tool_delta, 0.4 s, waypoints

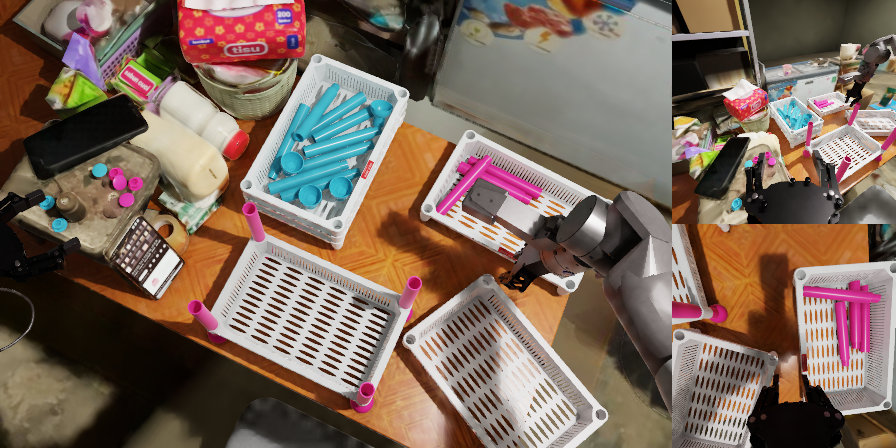R 268 932 264, -13 98 14, 59 -3 81, 33. L -335 710 256, 74 26 62, 64 0 -77, 70. Camera 1018, 0 94 34, 100 0 0

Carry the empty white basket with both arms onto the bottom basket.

R390450475529529538501
